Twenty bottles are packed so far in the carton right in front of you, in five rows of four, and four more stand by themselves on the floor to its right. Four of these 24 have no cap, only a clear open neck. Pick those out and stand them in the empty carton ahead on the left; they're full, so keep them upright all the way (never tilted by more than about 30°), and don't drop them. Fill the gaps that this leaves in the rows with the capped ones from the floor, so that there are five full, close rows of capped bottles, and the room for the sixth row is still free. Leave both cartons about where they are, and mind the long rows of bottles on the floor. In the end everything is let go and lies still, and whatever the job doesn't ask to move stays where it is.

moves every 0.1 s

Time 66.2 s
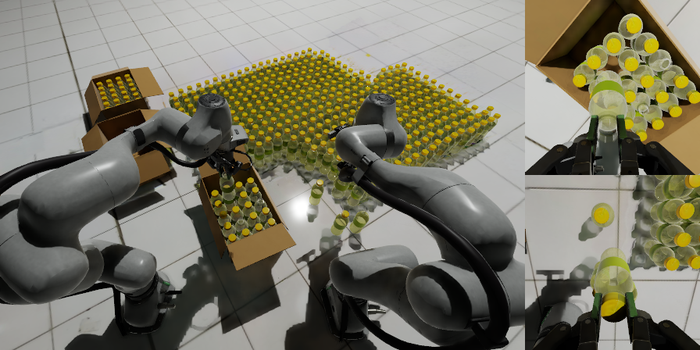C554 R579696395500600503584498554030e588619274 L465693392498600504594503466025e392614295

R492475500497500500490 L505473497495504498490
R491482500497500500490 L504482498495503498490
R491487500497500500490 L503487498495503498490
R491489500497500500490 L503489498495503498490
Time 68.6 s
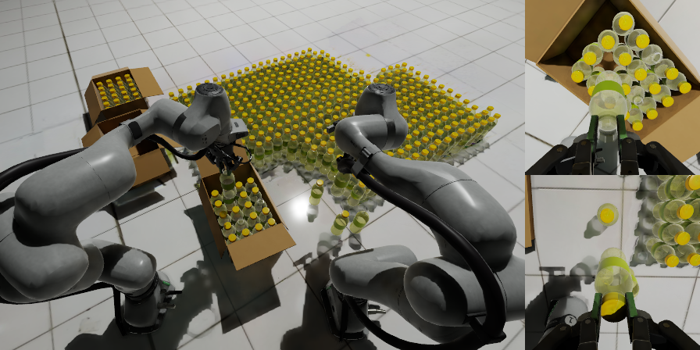C554 R577691395500600500584500554030e587618275 L466688391500600500593500463025e392614296

hold
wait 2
R499493500 L499491501
R498485500 L497484502
R483477500500497500490 L483474511
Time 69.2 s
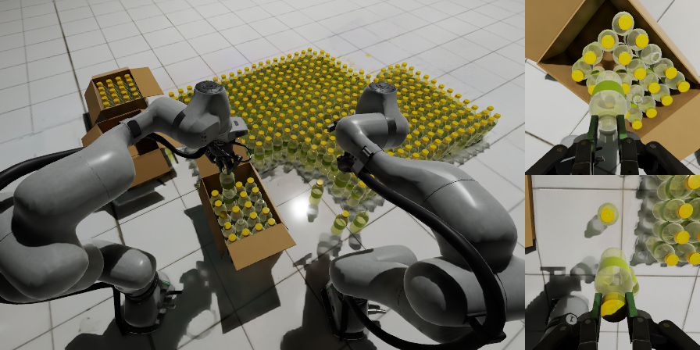C554 R576689395499600500584501554030e587618275 L466685391500600500593500463025e392614296

R469471501500495499490 L470467520
R453474501500492499490 L450470532
R444479501500491499490 L434474541
R440487502500490499490 L423483547
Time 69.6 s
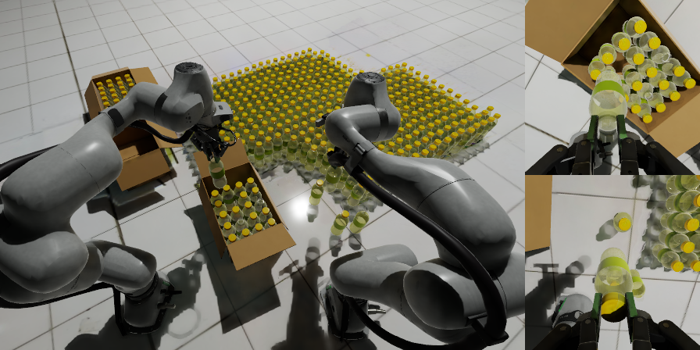C554 R564682394500600500580500560030e587618276 L453677399502600499593497463025e390613297

R440492502500490500490 L419489549501499503490
R440495502500489500490 L419495548501500503490
R440497502499490500490 L420498547501500503490
R440498503500490499490 L422500548501500503490
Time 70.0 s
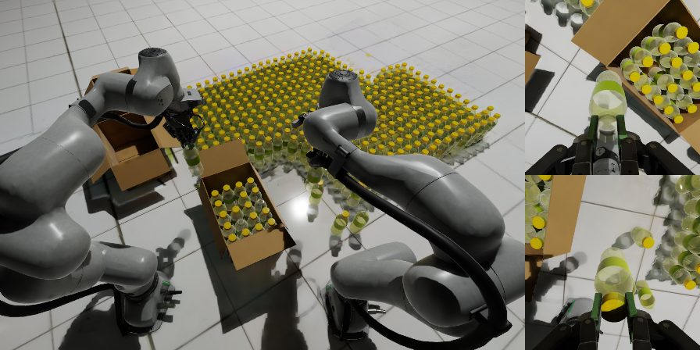C554 R546680393500600500573500568030e586616280 L428675412503600499593497464025e389613300

R440499504500490499490 L423501549
R440500505500490499490 L424501551
R439500506500490500490 L424500553
R439500507500490500490 L424500554501501503490
